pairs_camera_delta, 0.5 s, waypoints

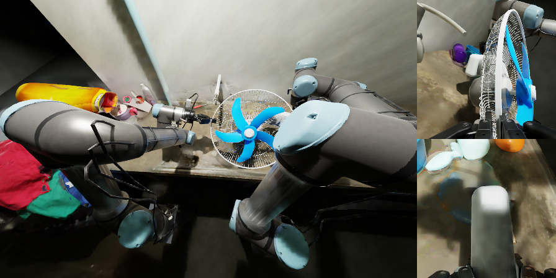R 526 -115 715, 30 70 64, -35 71 -61, 46. L 31 -104 663, 97 14 17, 9 43 -90, 11. Camera 746, -5 -51 -86

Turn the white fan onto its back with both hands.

R: position x=+14 y=-5 z=+47 rotation rx=-9.3 ry=-0.6 rz=-3.5 grip=-40 | L: position x=+16 y=+14 z=+39 rotation rx=-8.9 ry=-0.2 rz=-3.4 grip=-11
